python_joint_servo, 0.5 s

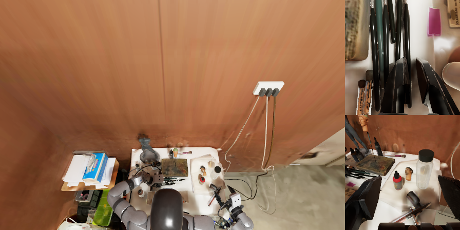R joints 15 -15 -70 -38 23 47 79, 171 -281 184, 90 37 -25, 37 -93 -6, 80. L joints -67 65 -86 -2 -43 16 -38, 242 77 12, -4 -58 -81, -100 -3 7, 12. Camera -54 -10 1087, 65 1 -76, 1 -100 0
right.servo_j([0.255, -0.258, -1.219, -0.665, 0.394, 0.815, 1.386])
right.gripper.move(0.080)
left.servo_j([-1.164, 1.128, -1.496, -0.033, -0.745, 0.280, -0.657])
left.gripper.move(0.012)

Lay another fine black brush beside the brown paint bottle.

left.servo_j([-1.175, 1.135, -1.498, -0.053, -0.760, 0.310, -0.653])
left.gripper.move(0.000)
